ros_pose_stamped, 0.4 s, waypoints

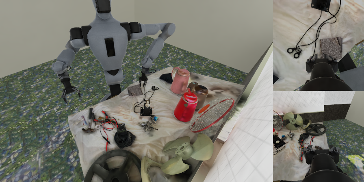R 290 -340 246, 78 20 -59, 24 -97 -1, 90. L 57 276 45, -1 -14 -99, -11 -98 14, 32. Camera 1007 -63 959, -69 20 -70, 28 96 0
right_pose: {position: {x: 0.2899, y: -0.3396, z: 0.2460}, orientation: {x: -0.886, y: -0.106, z: -0.448, w: 0.057}}
right_gripper: {position: 0.0898}
left_pose: {position: {x: 0.0566, y: 0.2760, z: 0.0453}, orientation: {x: 0.996, y: -0.056, z: -0.002, w: 0.071}}
left_gripper: {position: 0.0318}

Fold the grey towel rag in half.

left_pose: {position: {x: 0.0609, y: 0.2708, z: 0.0233}, orientation: {x: 0.996, y: -0.053, z: -0.002, w: 0.070}}
left_gripper: {position: 0.0311}
